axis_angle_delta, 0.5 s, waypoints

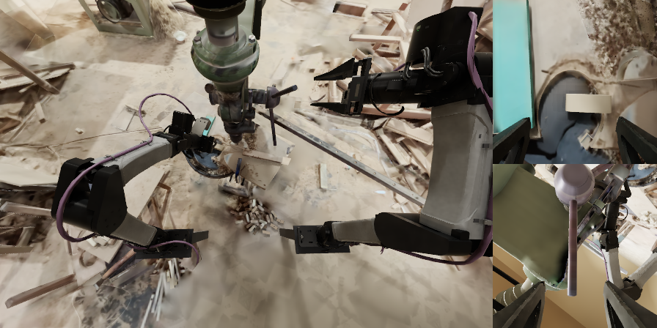R 329 -179 435, 34 85 -41, -81 5 -58, 49. L 402 152 72, 44 -34 -83, -40 -90 16, 72. Camera 48 -5 731, 34 -2 -94, -3 -100 1

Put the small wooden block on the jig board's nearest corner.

right rotation: 0.14 0.99 -0.02 0.1; gripper: 4.9
left position: -1.4 -1.4 -0.4; rotation: -0.17 0.96 -0.20 5.0; gripper: 7.2
